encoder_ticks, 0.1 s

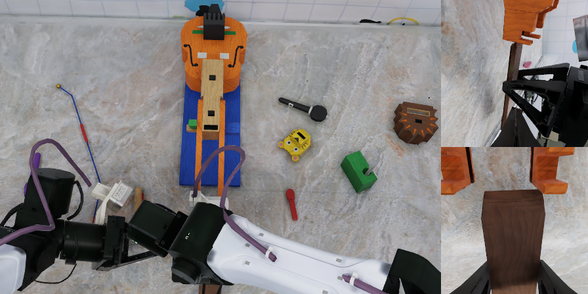R joints 63 111 84 -61 9 63, 195 8 60, 17 -6 -98, -2 -100 6, 36. L joints -15 81 28 -4 64 -32, 210 95 92, 2 -93 -37, -6 -37 93, 0. Camera 1 8 841, 47 -2 -88, 1 -100 2
2764,3316,3002,1357,2151,2764,36,1882,2965,2365,2000,2774,1682,0

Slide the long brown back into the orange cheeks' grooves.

2775,3384,3098,1253,2175,2793,0,1882,2965,2365,2000,2774,1682,0
